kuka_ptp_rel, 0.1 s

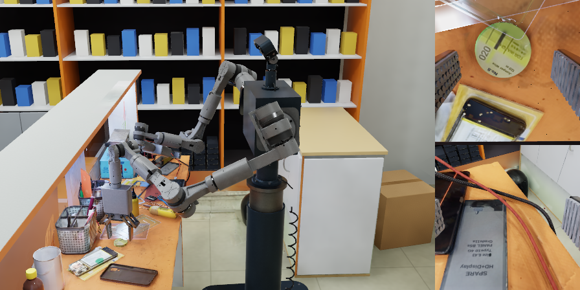R joints -60 103 91 -86 -61 144 95, 372 -445 85, -43 -76 -48, -87 50 -1, 81. L joints 23 89 -51 -63 -53 101 51, 563 201 30, 0 0 -100, -95 30 0, 70. Torso joints 77. Base. Camera 370 1739 929, -9 -93 -34, -100 10 0

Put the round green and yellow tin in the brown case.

L: PTP_REL {A1 0.00, A2 0.00, A3 0.02, A4 0.13, A5 0.01, A6 -0.17, A7 0.00}
L: GRIP(65.6)
